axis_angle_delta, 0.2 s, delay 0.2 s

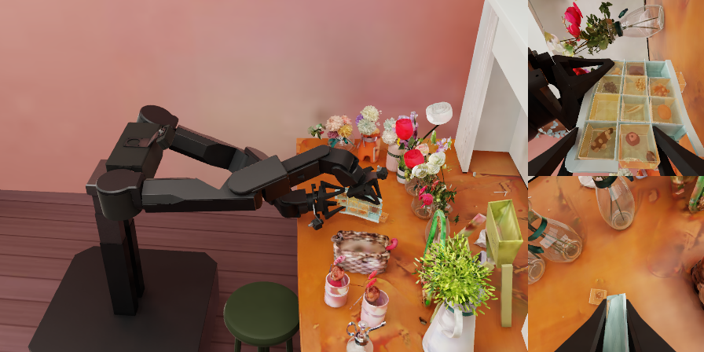R 869 -91 124, 68 -2 -73, -32 -91 -28, 17. L 766 -61 102, 98 9 16, 14 22 -97, 68. Base. Camera 647 -1566 1204, -7 82 -56, 100 8 0

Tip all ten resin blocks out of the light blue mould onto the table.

right position: 0.5 -0.7 0.9; rotation: 0.98 -0.17 -0.06 10.9; gripper: 0.3
left position: 0.7 -0.2 1.0; rotation: 0.98 -0.16 -0.06 11.3; gripper: 2.7
base: 0.0 0.0 0.0
